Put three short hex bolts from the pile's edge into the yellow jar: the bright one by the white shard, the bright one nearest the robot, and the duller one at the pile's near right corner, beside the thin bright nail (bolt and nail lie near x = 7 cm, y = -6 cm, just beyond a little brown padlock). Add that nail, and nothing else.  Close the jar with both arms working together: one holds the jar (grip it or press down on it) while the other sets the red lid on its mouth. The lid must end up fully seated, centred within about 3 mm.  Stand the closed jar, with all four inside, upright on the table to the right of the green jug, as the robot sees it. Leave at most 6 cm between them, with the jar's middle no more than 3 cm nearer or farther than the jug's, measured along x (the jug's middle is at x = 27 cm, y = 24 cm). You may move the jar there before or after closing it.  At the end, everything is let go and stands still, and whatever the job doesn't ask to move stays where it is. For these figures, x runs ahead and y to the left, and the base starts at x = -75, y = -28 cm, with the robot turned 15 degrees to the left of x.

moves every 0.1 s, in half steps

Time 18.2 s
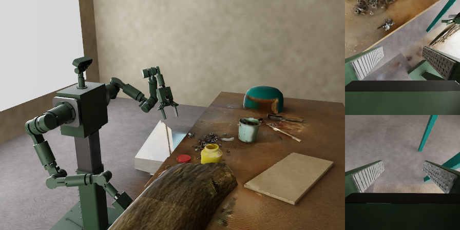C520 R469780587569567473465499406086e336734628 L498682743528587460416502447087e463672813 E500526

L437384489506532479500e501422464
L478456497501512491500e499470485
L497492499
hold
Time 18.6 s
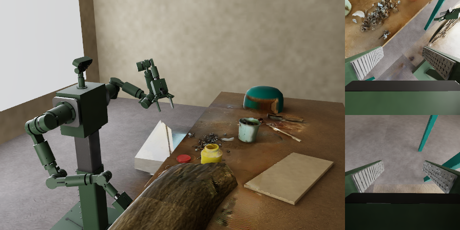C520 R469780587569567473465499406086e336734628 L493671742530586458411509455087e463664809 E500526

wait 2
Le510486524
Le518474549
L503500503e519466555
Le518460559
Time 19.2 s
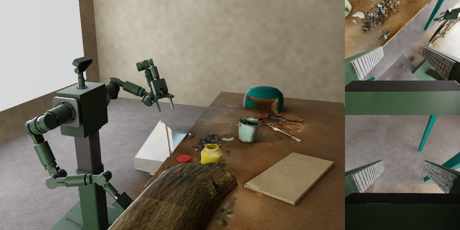C520 R469780587569567473465499407086e336734628 L493671742530586458411509456087e466659817 E500526

L499502503e516454566
L497504503e514446573
L497504505e513438576
L497504505e510432575
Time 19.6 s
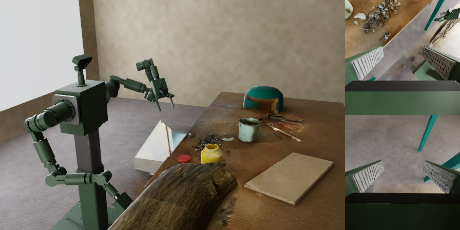C520 R469780587569567473465499406086e335729629 L493670742530585458411510455087e468651827 E500526

L495508504e508430573
R498506501 L495514504e505432570
R498510501 L496518506e501434567
R501514502 L495520504e500434563
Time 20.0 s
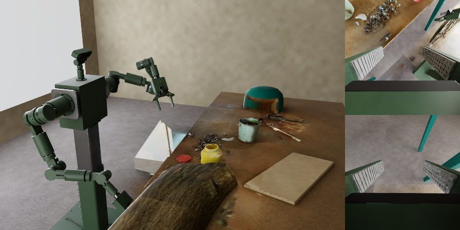C520 R469778587569567473464499407086e335721630 L493669742530585458411510455087e469641836 E500526

R499516503 L495522504e498436558
R499516503 L495524504e497438554
R499518503 L495524504
R499518503 L495524504
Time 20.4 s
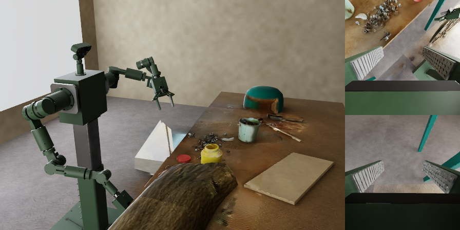C520 R469777587569567473464499407086e336713631 L493668742530586458411509455087e469631843 E500526

R501522502 L496528499
R500520500 L498522501
R500514500 L498514501
R500506500 L498508501
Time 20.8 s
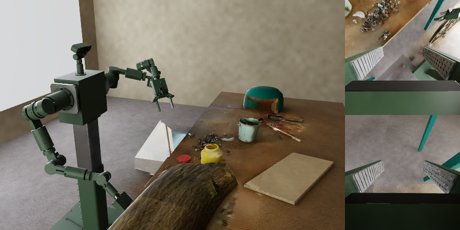C520 R469780587569567473464499407086e336713632 L493671742530586458411509455087e469630845 E500526

L500506500
hold
hold
hold
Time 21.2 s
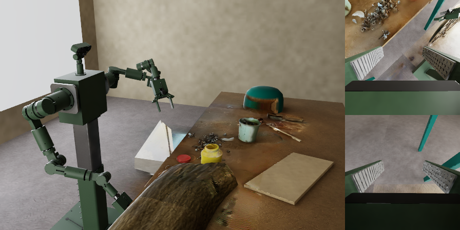C520 R469780587569567473465499407086e336713632 L493671742529586458411509455087e469630845 E500526

hold
R500494500e496500501
R502474499496498495500e489500499
R503448497492496490500e476502498
R499428496490496489500e469502496
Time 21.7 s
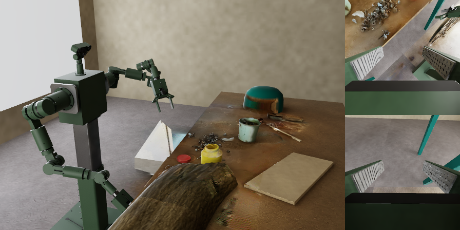C520 R469772586573562472466497406086e332714631 L493672742529586458411509455087e469630845 E500526

R498404501489496485500e461502496
R496386506487494481500e454502494
R489372510485492480500e447500494
R480360517484492478500e443498494
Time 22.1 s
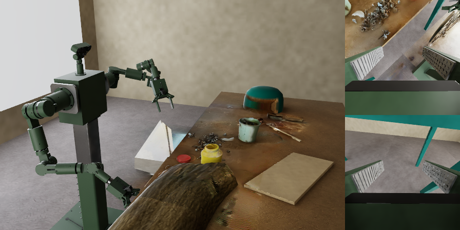C520 R468744588583547470470492405086e322714630 L493672742529586458411509455087e469630845 E500526

R475350525485492475500e441496493
R467344532485492475500e441494493
R458344539486492477500e441490494
R453350541488492477500e445490493
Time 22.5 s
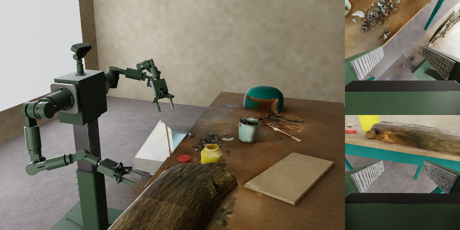C520 R460709595592527471474487404086e310713629 L493672742529586458411509455087e469630845 E500526

R450356540490492478500e447488494
R450370538493494479500e454488494
R453386535494494481500e458486495
R457410529496494487500e467488496
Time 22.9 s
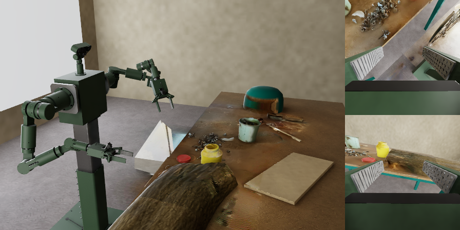C520 R449682603596511475476486404086e300710628 L493672742529586458411509455087e469630845 E500526

R467434520497496491500e476490498
R482462510498498494500e487494498
R495488504e496498499
hold
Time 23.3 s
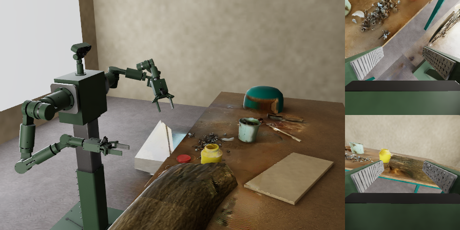C520 R446675605597507476477486404086e297709627 L493672742529586458411509455087e469630845 E500526

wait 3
B504502497
B509504494
B513506493
B516508491
B517509491
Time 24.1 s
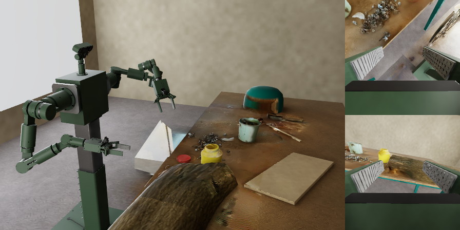C520 R447675604596507475476486404086e298709628 L495672740529586458411509456087e473630844 E500526

B518509491
B518509491
B518509490
B517508490
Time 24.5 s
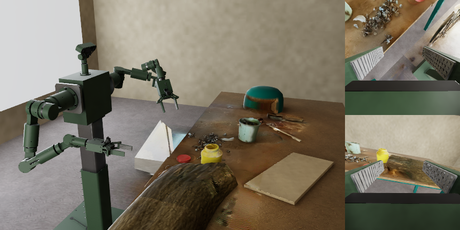C520 R450675603596507473474486404086e302709629 L500672738528586457410509458087e480630842 E500526

B517508490
B517508491
B517509491
B517509490
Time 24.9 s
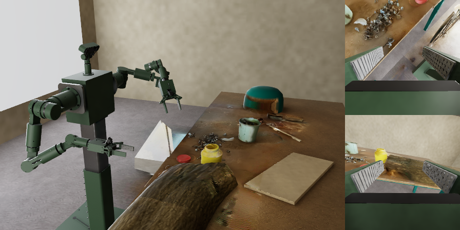C520 R452675601595507471472486405086e305709631 L505672736527586457409509460087e487630840 E500526

B517509490
B518509491
B518508491
B518508490
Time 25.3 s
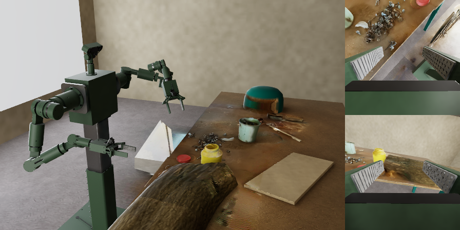C520 R454675600595507469470486406086e307709632 L510672733527586456408509461087e494630837 E500526

B517508490
B517509490
B517509491
B517509491
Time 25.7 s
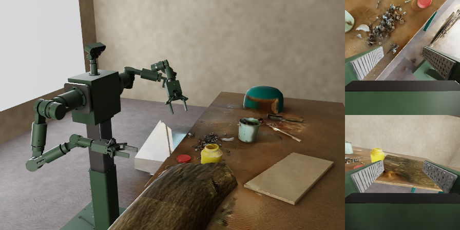C520 R457675598594507467469486406086e310709633 L515672730526586456407509463087e501630835 E500526

B517509491
B517509490
B517508490
B518508490
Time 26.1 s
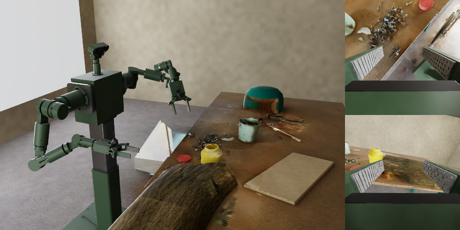C520 R459675597594507466467486407086e313709634 L520672728525586455407509465087e507630833 E500526

B518508490
B518509491
B517509490
B517509490
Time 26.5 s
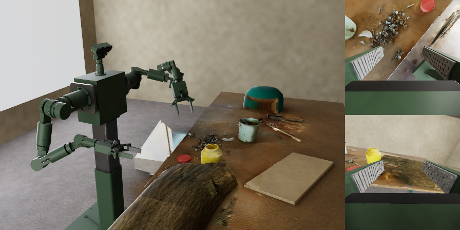C520 R461675595593507464465486407086e316709635 L524672725524586455406509466087e513630830 E500526

B517509491
B517509490
B517509490
B517509491
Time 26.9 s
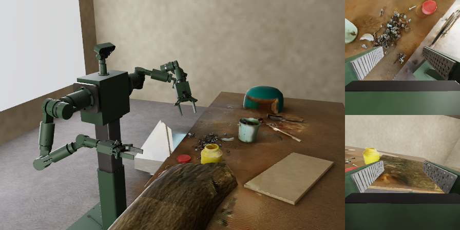C520 R463675593592507462464486408086e319709636 L528672722523586454406509468087e519630828 E500526

B517508490
B517508490
B517508490
B517509490
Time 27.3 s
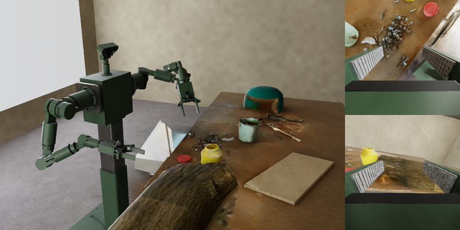C520 R465675591592507460462486409086e322709637 L533672719522586454405509470087e527630824 E500526

B517509491
B518509491
B518509491
B518509491
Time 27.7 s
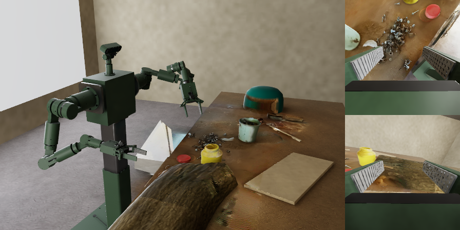C520 R468675590591507459460486409086e325709638 L538672716522586454404509472087e533630822 E500526

B517509490
B517509490
B517508490
B517508490
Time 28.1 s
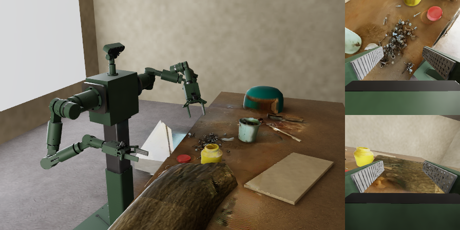C520 R470675588590507457458486410086e328709639 L542672713521586453404509474087e540630818 E500526

B517508491
B517509491
B517509491
B517509490
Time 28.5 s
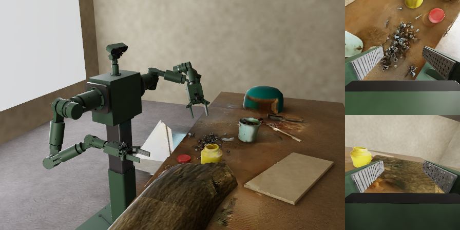C520 R472675586589507456457486411086e331709639 L546672710520586453404509475087e545630816 E500526

B517509490
B517509490
B517509490
B517509490
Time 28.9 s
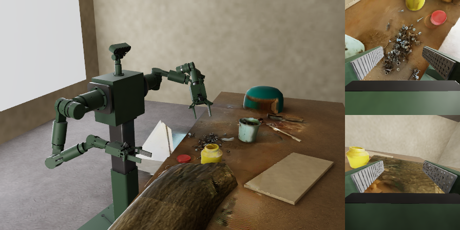C520 R474675584589507454455486412086e334709640 L550672707519586452403509477087e551630812 E500526

B517509491
B517509491
B517509490
B517509491
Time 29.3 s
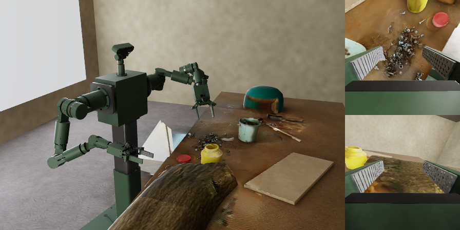C520 R476675582588507452454486413086e337709641 L555672703518586452403509479087e558630809 E500526

B518508490
B518508490
B517508491
B517509490
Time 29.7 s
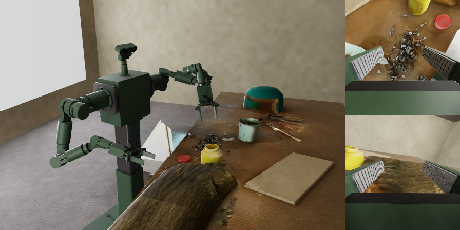C520 R478675580587507451452486414086e340709641 L559672699517586452402509481087e564630805 E500526

B517509490
B517509491
B517509490
B517509491
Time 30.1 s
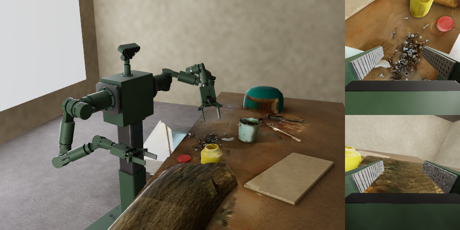C520 R480675578586507449450486414086e344709642 L564672696516586451402509483087e571630801 E500526

B517509491
B517509490
B517509490
B517509490
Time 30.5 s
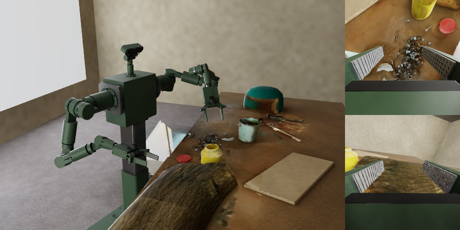C520 R482675576585507447449486415086e347709643 L568672692515586451402509484087e577630798 E500526

B517509490
B517509491
B517509491
B517509491
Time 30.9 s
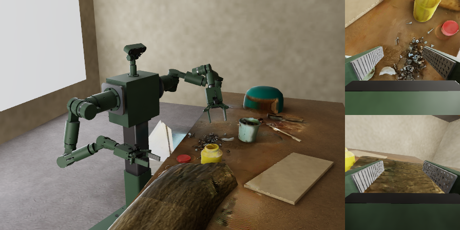C520 R483675575584507446447486416086e349709643 L571672689515586451401509486087e582630794 E500526

B517509490
B517508490
B517508490
B517509490
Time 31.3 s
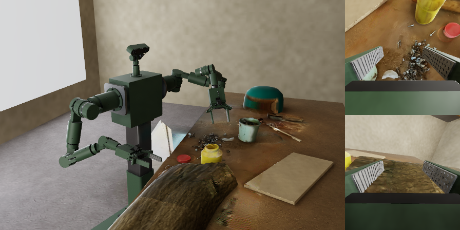C520 R485675572583507445446486417086e352709643 L575672685514586451401509488087e588630790 E500526

B517509491
B517509490
B517509490
B517509490
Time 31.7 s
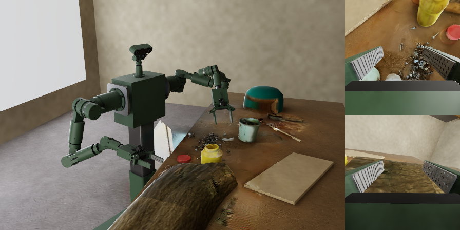C520 R487675570582507443444486418086e356709644 L579672682513586450401509490087e593630786 E500526

B517509490
B517509491
B517509491
B517509491
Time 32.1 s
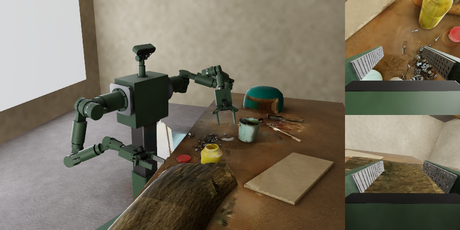C520 R489675568581507441443486419086e359709644 L583672677512586450401509492087e600630782 E500526

B512507493
B508505495
hold
hold
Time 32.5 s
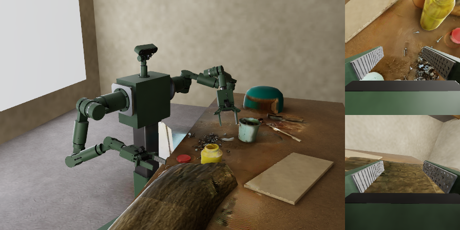C520 R490675567580507441442486420086e361709644 L585672675511586450401509493087e603631779 E500526

hold
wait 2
L501494492e496500490
L502484466496498498500e489504470
L502470435492496499500e480508446
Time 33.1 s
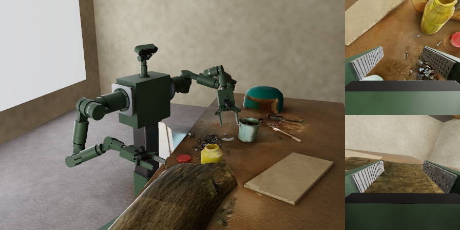C520 R490675567580507441442486420086e361709644 L586669670512585448401509491087e601631774 E500526

L497462412490494501500e467512423
L490462397490494501500e454516408
L479468391493494504500e439516399
L466476394495494507500e426516397
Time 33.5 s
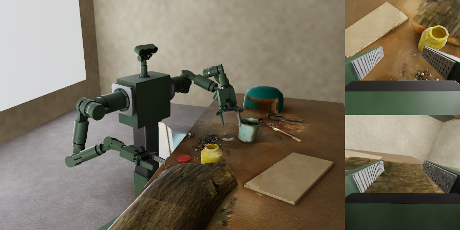C520 R490675567580507441442486420086e361709644 L584662647514581444401507485087e589634754 E500526

L451492405499494508500e413514401
L433510418505496509500e403512407
L421524434508498509500e399508418
L413536452512500508500e401504432
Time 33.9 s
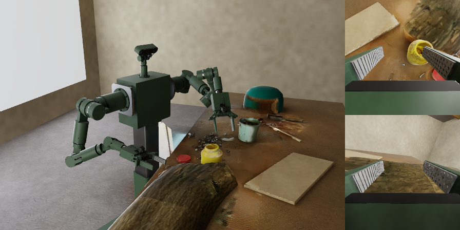C520 R490675567580507440442486420086e361709644 L570665631511585448402501481087e569637735 E500526

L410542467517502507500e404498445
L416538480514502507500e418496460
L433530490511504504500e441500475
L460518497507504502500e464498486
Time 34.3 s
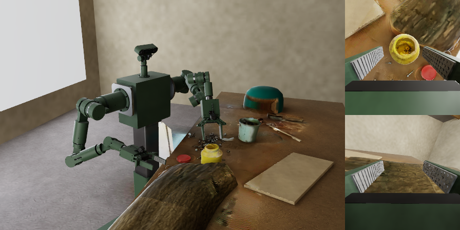C520 R490675567580507440442486420086e361709644 L555673627507590456401500483087e553636727 E500526

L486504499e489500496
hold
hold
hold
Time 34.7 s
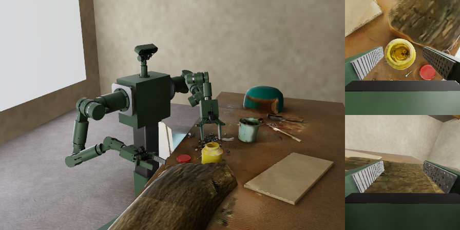C520 R490675567580507440442486420086e361709644 L554673627507590457401499484087e552636726 E500526

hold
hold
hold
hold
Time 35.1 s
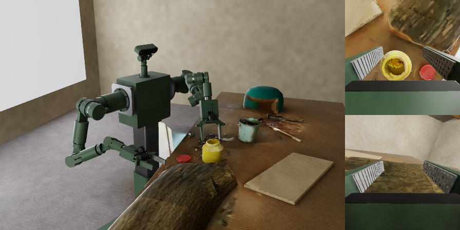C520 R490675567580507440442486420086e361709644 L554673627507590457401499484087e552637726 E500526

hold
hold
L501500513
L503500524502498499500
